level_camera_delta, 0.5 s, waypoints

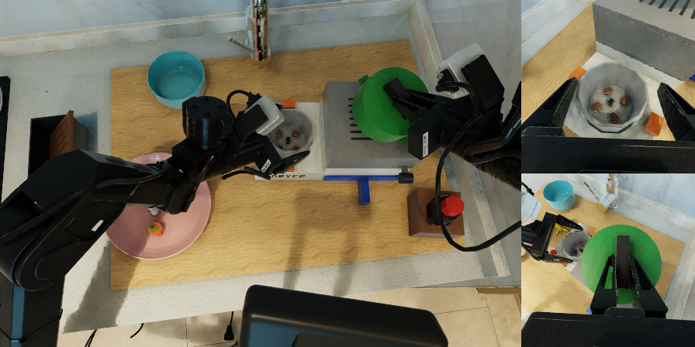R 199 464 249, -47 52 71, 83 -1 56, 14. L 49 607 266, 80 38 47, 51 -1 -86, 92. Camera 702, 0 95 30, 100 0 0

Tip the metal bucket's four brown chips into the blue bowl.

R500500500500500500486 L503514504501501501501
